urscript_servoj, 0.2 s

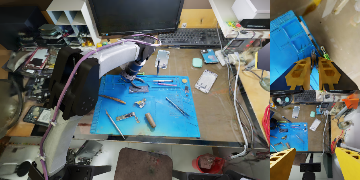R joints -14 77 99 -84 -7 -12, 272 -319 323, 49 0 -87, 0 -100 0, 93. L joints -32 140 115 -64 -24 -94, 439 78 21, 23 34 -91, 88 -48 4, 14. Camera 61 -6 552, 49 6 -87, 6 -100 -4
servoj([-0.2399, 1.3353, 1.7215, -1.4606, -0.1172, -0.2093]) # right
rq_move(0) # right
servoj([-0.5528, 2.4515, 2.0150, -1.1199, -0.4176, -1.6327]) # left
rq_move(217) # left

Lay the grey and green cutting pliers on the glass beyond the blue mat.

servoj([-0.5525, 2.3717, 2.0101, -1.1161, -0.4147, -1.6248]) # left
rq_move(255) # left
